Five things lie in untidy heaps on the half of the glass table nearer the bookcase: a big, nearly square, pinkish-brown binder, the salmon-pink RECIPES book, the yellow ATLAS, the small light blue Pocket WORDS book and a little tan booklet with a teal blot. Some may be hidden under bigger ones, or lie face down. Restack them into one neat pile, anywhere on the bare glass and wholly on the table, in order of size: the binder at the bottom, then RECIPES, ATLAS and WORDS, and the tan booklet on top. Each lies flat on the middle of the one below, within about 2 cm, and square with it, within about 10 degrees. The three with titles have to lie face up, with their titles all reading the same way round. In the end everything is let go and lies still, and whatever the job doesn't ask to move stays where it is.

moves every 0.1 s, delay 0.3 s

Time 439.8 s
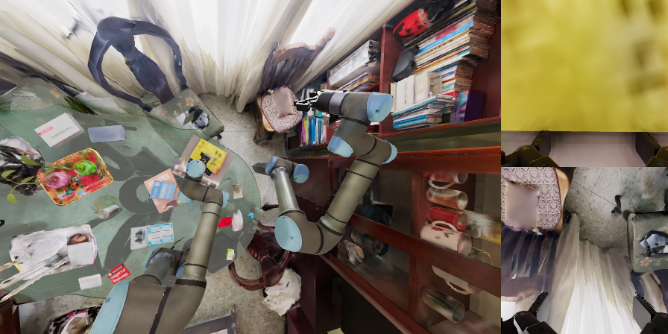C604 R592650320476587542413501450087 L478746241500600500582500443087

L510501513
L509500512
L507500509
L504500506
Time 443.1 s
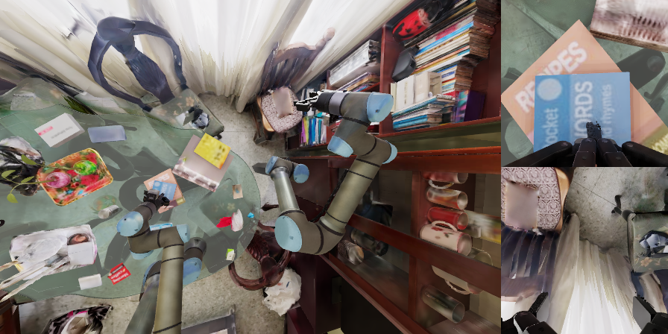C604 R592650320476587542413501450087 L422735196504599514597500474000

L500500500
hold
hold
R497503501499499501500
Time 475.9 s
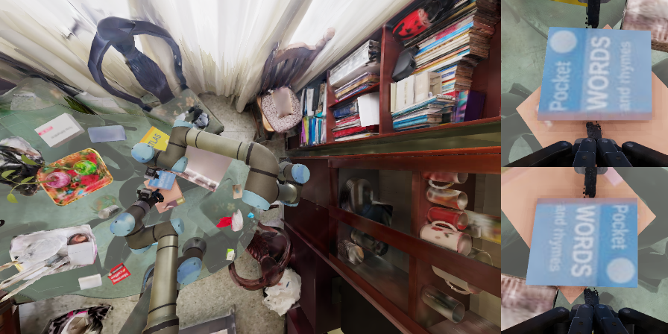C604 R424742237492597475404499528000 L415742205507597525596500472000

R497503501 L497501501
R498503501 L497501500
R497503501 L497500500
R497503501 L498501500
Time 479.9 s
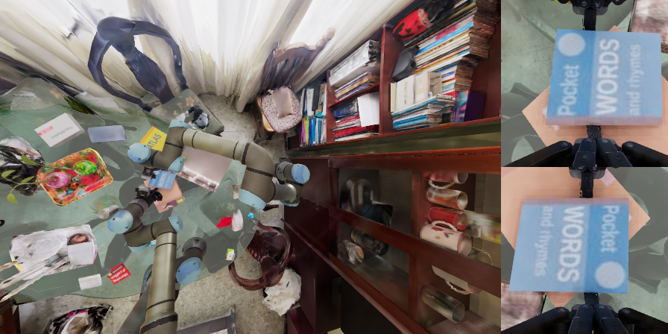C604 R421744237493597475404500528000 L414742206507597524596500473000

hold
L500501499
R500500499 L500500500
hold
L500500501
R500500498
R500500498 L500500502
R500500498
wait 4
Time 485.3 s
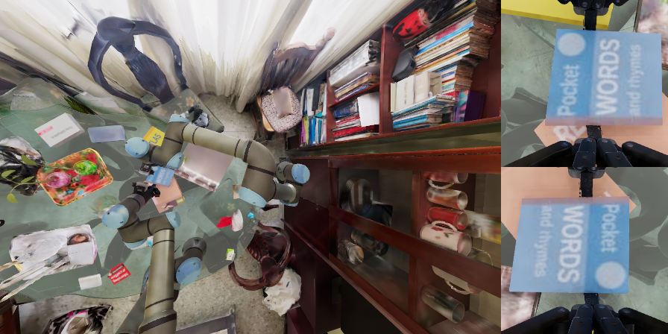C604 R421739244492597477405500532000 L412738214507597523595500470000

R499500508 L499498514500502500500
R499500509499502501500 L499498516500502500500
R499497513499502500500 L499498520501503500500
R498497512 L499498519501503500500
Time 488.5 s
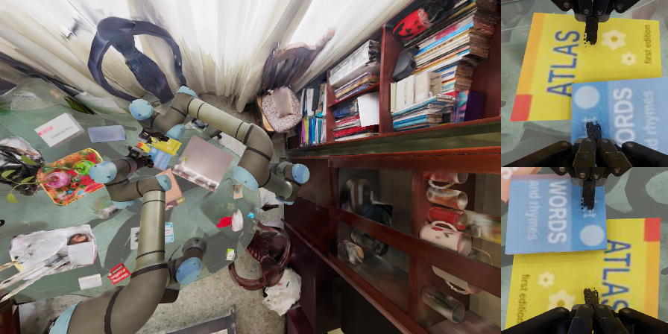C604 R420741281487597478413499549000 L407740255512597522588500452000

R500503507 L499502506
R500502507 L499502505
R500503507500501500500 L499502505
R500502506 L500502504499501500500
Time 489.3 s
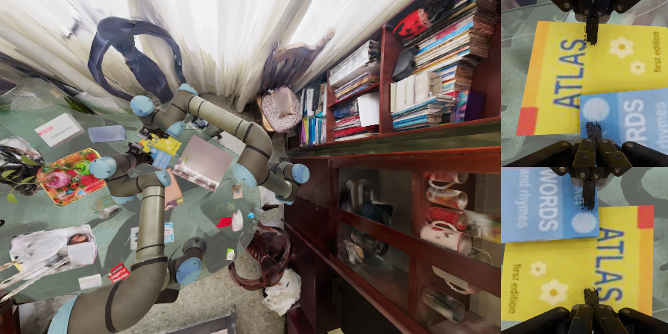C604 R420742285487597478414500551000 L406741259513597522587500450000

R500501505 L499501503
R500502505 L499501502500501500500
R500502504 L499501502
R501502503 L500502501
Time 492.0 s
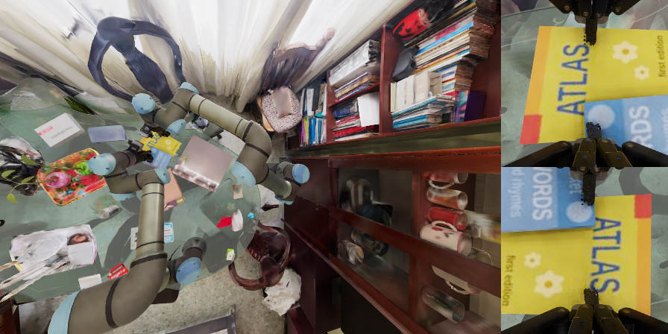C604 R421743287486597478414500552000 L406741261513597521586500449000

R501498490500498499500 L500497486500498500500
R502497487500497500500 L501498482501497500500
R501497487 L500498483
R502497487500498500500 L500498483500497500500
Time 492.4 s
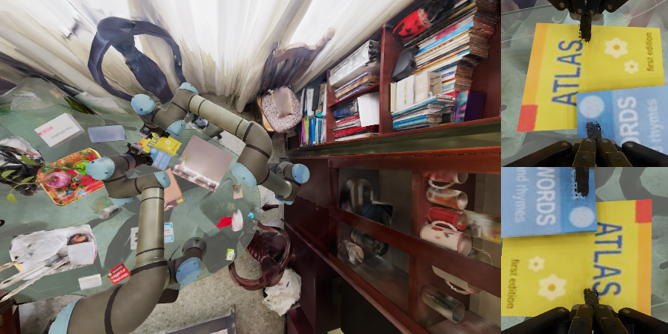C604 R421742286487597478414500551000 L407738257513597521587500450000

R501497487500498500500 L500498483
R501497488500497500500 L501498483500497500500
R501498488 L501498484
R500498491 L500498489
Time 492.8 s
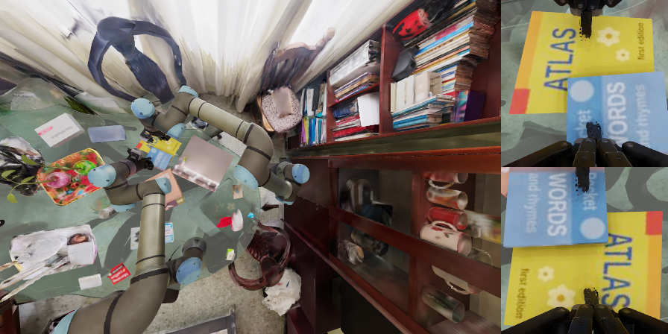C604 R421742281488597478413500549000 L407738251512597522588500453000

R501499491500498500500 L499499490500498500500
R501499491 L499500490
R502499489 L500500489
R501498490500499500500 L500500490500499500500
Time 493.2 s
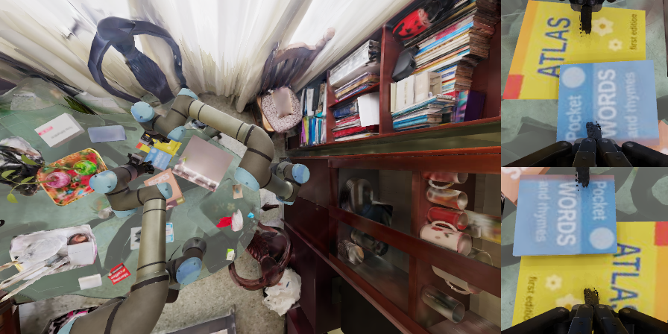C604 R422741278488597478412500547000 L408738246512597523589500455000

R500498492 L500500491
R500499493500498500500 L499500491500498500500
R501499493 L499500492
R501499493 L499500493
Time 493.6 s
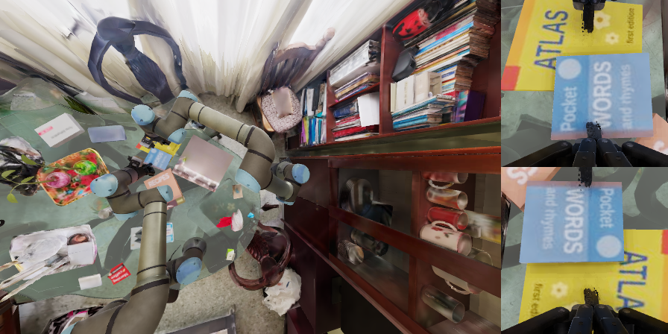C604 R422741275489597477411500545000 L408738243512597523590500456000

R501499494500499500500 L500500494
R500499495 L500500494
R500499495 L500500495500499500500
R501499495 L499499495
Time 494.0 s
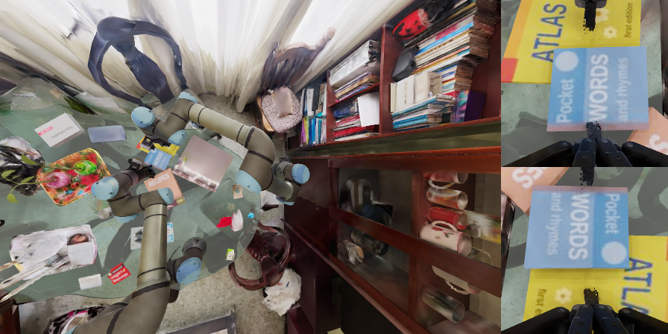C604 R423741273489597477410500544000 L408738240511597523590500457000

R500498495500499500500 L499499496
R500498496 L499499496
R500499496 L500500496
R500500497 L499500496501499500500
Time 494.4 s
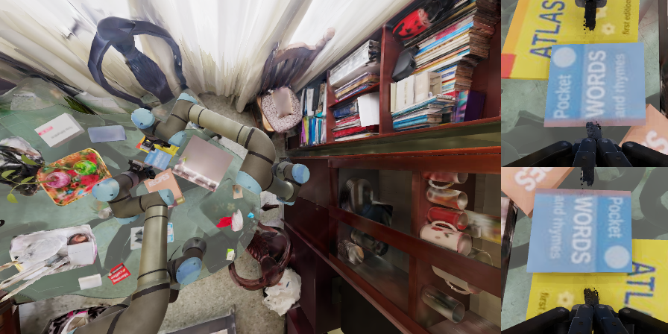C604 R423742271489597477410500543000 L409738239511597523591499458000

R500499496 L499500496
R500498496500499500500 L499500496
R500498496 L500499497
R500499497 L500500497
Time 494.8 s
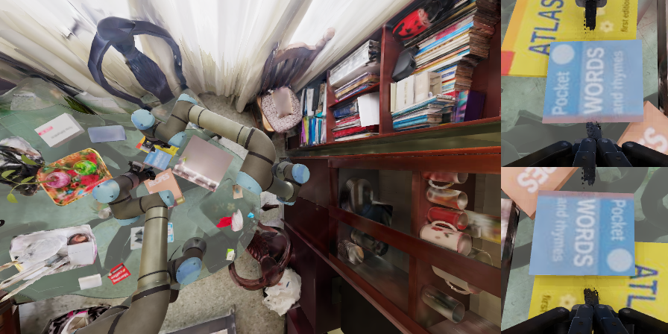C604 R423742270490597477409500542000 L409738238511597523591500458000

R500499497 L500500497
R500499497 L500500496500499500500
R500499497 L499499496
R500499497500499500500 L499499497
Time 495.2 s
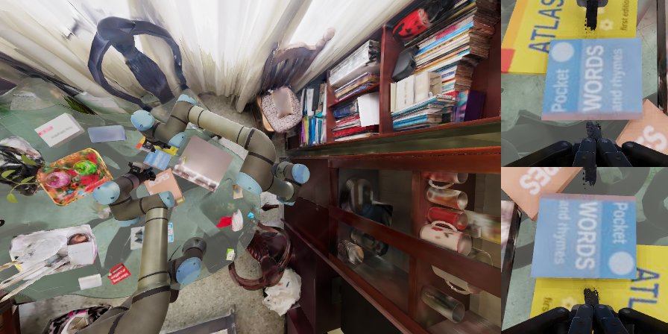C604 R423741269490597477409500541000 L409739237511597524591500459000

R500499498 L499499498
hold
hold
hold
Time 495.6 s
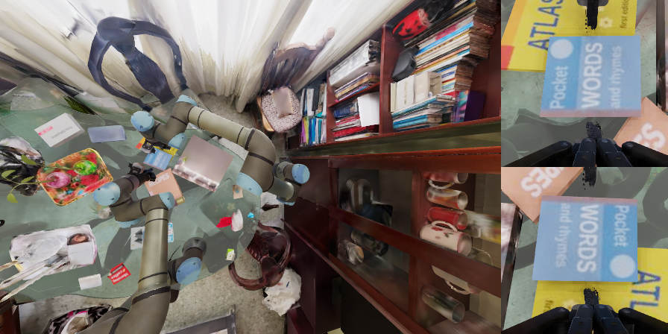C604 R423741268490597477409500541000 L409738236511597524591500459000

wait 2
R500502499 L500504500
R501503499 L500507500
R501505498 L500509501
R501505498 L500508501
R500504499 L500507501
R501504499 L500507501
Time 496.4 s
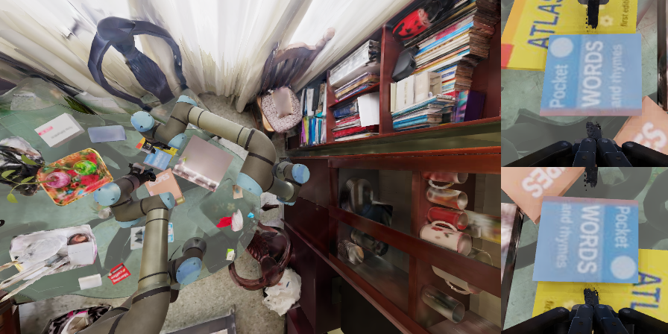C604 R423742268490597477409500540000 L409739236511596524591500460000

R501505499 L500506501
R501505499 L500506501
R500504498 L501505501
R500505498 L501504501
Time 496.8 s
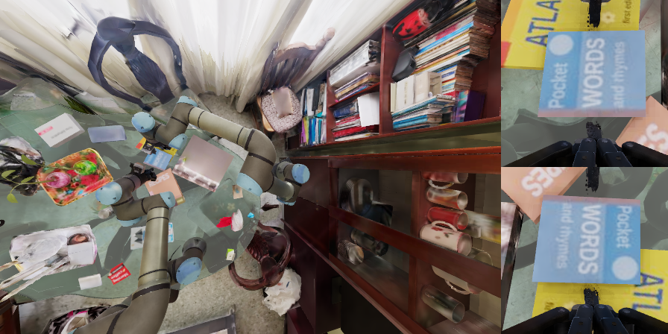C604 R423742268490597477409500540000 L409742236511596524591500460000

R500505497 L501504502
R500505498 L501504502
R499505498 L502504502
R500505498 L502502502
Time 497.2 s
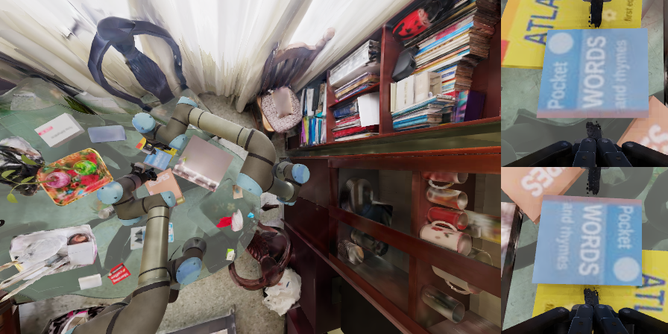C604 R423743268490597477409500540000 L409743236511596524591500460000

R500505498 L502503502
R500504498 L501503502
R499503498 L501502503
R499503497 L501501503
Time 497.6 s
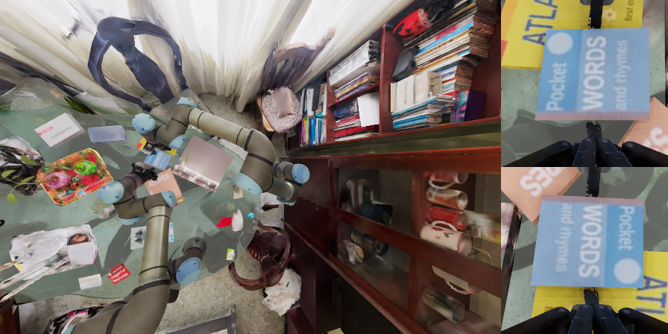C604 R423744267490597477409500540000 L409744237511596524591500460000

R499503497 L502500503
R500503497 L502501503
R500503498 L502500503
R500503498 L501500503
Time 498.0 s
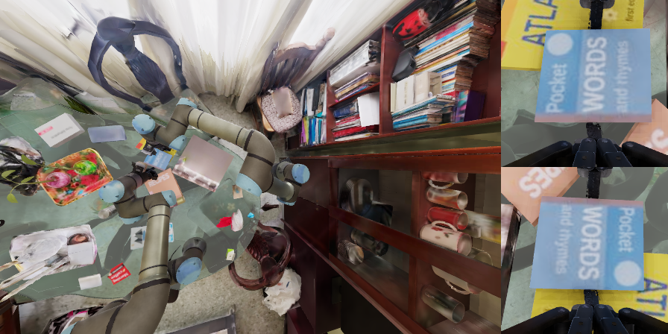C604 R423744266490597477409500540000 L409744237511597524591500460000

R500503498 L501500503
R500503498 L501500503
R500503498 L501500502
R500502498 L501500502
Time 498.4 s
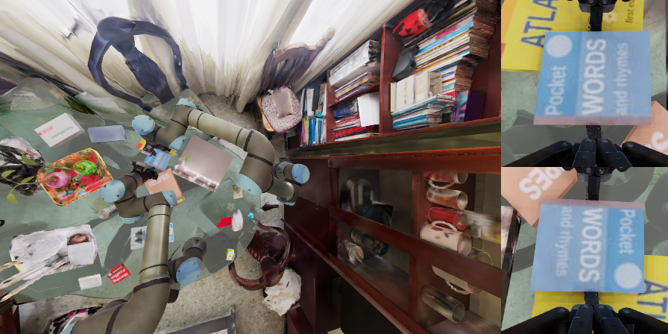C604 R423744266490597477409500540000 L409745238511597524591500460000

R500502498 L501500502
R500502498 L501500502
R500502498 L502500502
R500502498 L501500502
R500502498 L501500502
R499500497 L502499502
R499498497 L502498503
R499498498500501500500 L502498504
R500500500 L502497506500501500500
R500500502 L502498509
R500499504 L502498510
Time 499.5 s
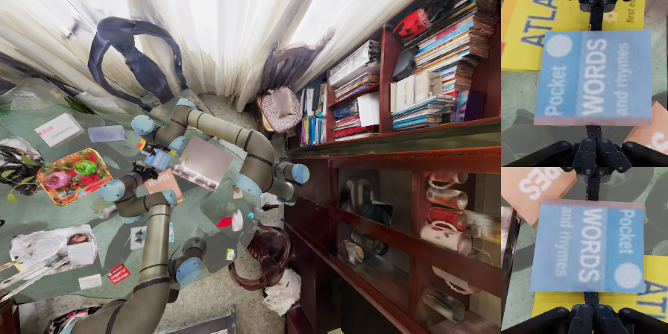C604 R423744266490597477409500541000 L409745238511597523592500460000

R500499505499501500500 L502499511501502500500
R500499505 L502499511
R501500506499502500500 L502500512
R501501506 L502499513500502500500
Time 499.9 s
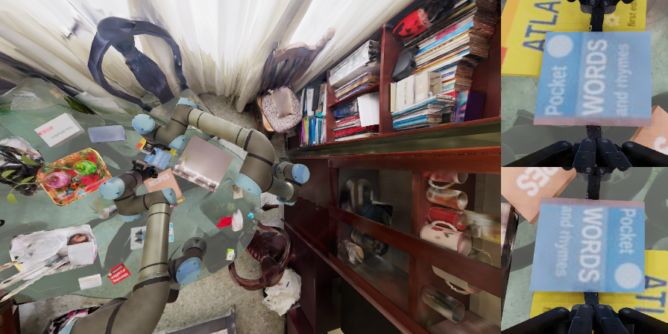C604 R423744268490597477409500542000 L409744240511597523591500459000

R500501507 L502499513
R500500507500501501500 L502499513
R500500507 L502499513501502499500
R501501507500502500500 L502499514
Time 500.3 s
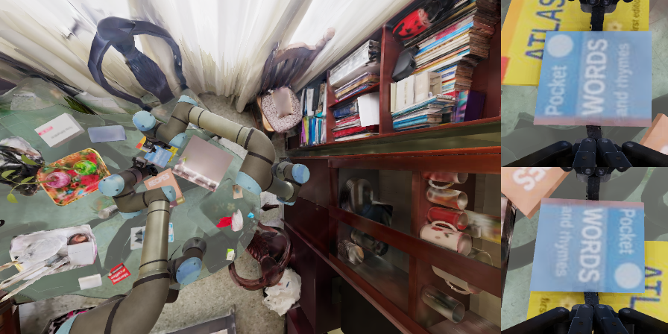C604 R423744271490597477410500544000 L409744243511597523590500457000

R500498507 L502499514
R500499507 L502499513500502500500
R501501507499501500500 L502499513
R501501507 L502499513
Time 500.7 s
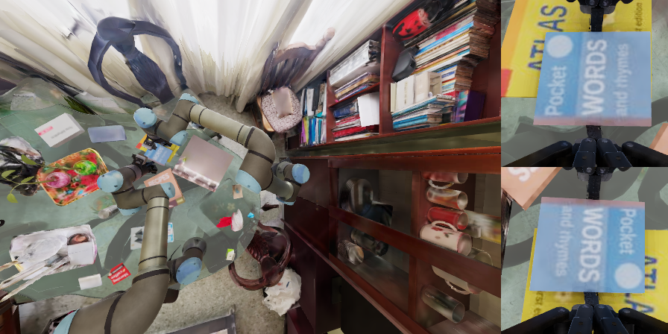C604 R424744274489597478411500545000 L409744247512597523590500456000

R501501507499502500500 L502499513501502500500
R500501506 L502499512
R500501503 L502499509
R500501503 L503500509
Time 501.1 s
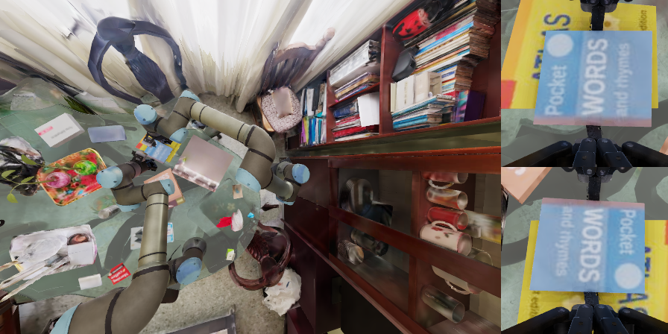C604 R424743277489597478411500546000 L409744250512597522589500454000

R500501504500501500500 L503500509
R500501504 L503500510500501499500
R500501503 L502499509500502499500
R500501503 L503499509
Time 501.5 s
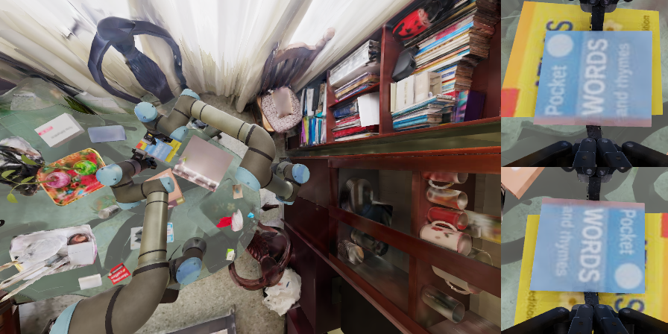C604 R424743280488597478412500547000 L409744253512597522588500453000

R500501503499501501500 L502499508
R499501502 L502499507
R500502501 L502499507
R499499502 L502499507501501500500
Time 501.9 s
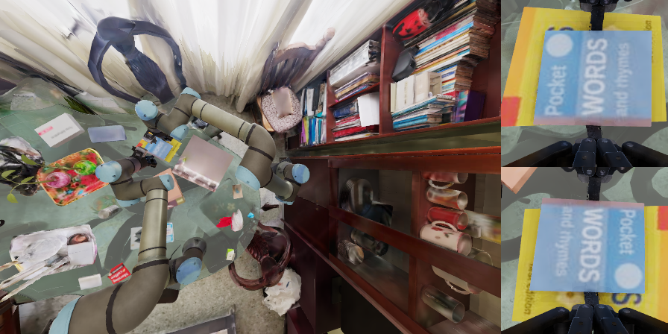C604 R424743282488597479412500548000 L409744255512597522588499452000

R500500501 L503500507
R500500501 L503499507
R500501501 L503499506
L502499506
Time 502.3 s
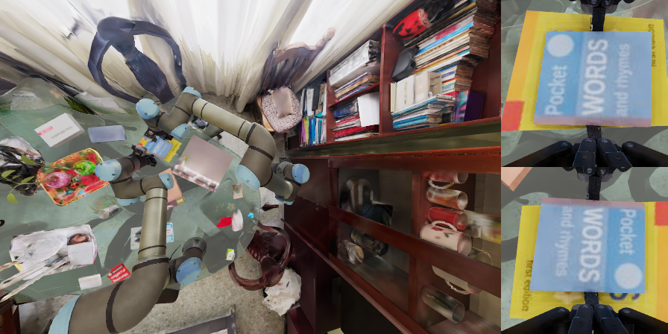C604 R425744283487597478413500549000 L409744256513597522588500452000

R499501500499501500500 L502500506
R500501501 L502500506500501500500
L502499506
R500501500 L503499505
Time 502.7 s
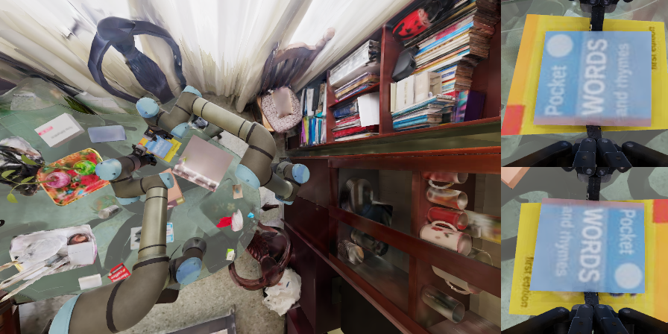C604 R425744284487597478413500549000 L409744257512597522587500451000

L502499505
R500501500 L503499505
L502499505
R499501500 L502499506501501500500
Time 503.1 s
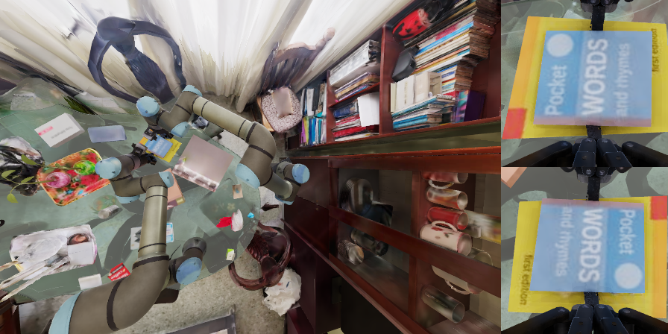C604 R425744285487597478414500550000 L409744258512597522587500451000

R499501500 L502500506
L502500505
L502499504
R500501498 L502499504
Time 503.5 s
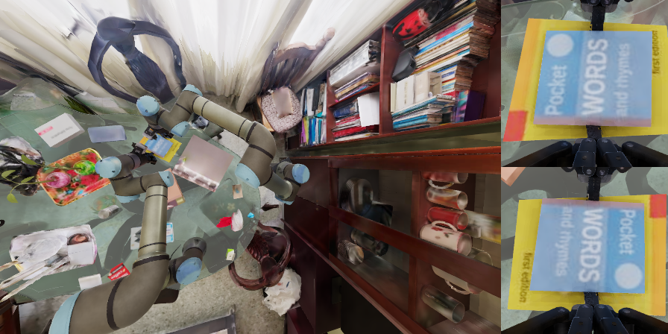C604 R425744286487597478414500550000 L409744259512597522587500451000

R500501498 L503499504
R499501498 L503499503
R499500498 L503499503
R499500498 L502499503
R500501497 L502499503
R499501497 L502499503
R500502499 L502500502
R500502500 L501501500
R502501502 L500499498
R503499504 L498497496
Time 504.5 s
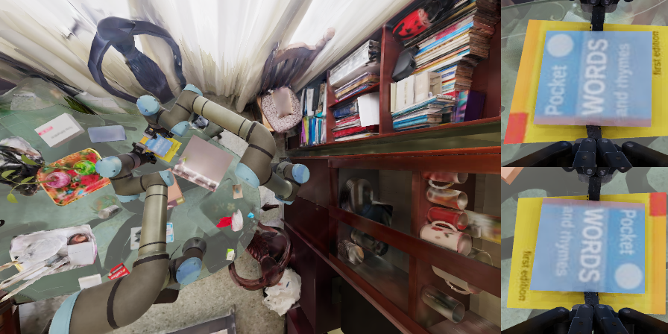C604 R425744286487597478414500550000 L409744260512597522587500450000

R504493506 L497490495
R504485507 L497486494
R503476506 L498478495
R503471506 L498473496
